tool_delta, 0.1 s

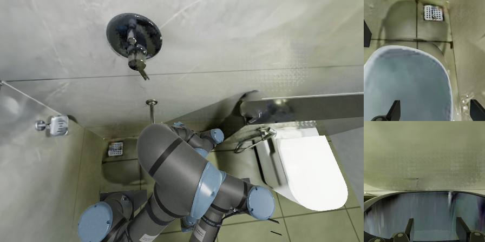R 79 1365 -56, -9 38 92, -100 0 -10, 56. L 70 1001 211, -50 86 4, -9 -10 99, 87. Camera 1457, 6 94 35, 100 -6 0

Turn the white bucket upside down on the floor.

R524500500500505500499 L500500500500500500501
